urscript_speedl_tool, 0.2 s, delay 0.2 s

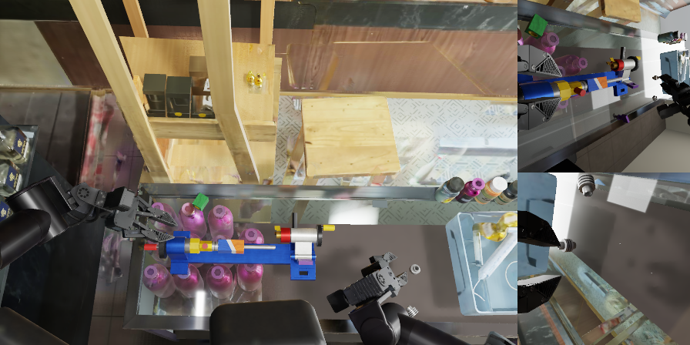R 395 1259 253, 56 75 35, -46 -7 88, 40. L -207 1171 328, 75 64 -14, -18 0 -98, 28. Camera 1342, 2 92 39, 100 -2 0

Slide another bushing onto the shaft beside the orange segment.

speedl(in_tool([-0.010, -0.033, 0.047, 0.01, -0.21, -0.09]), a=5) # right
rq_move(154) # right
speedl(in_tool([0.000, 0.000, 0.000, 0.00, 0.00, 0.00]), a=5) # left
rq_move(187) # left
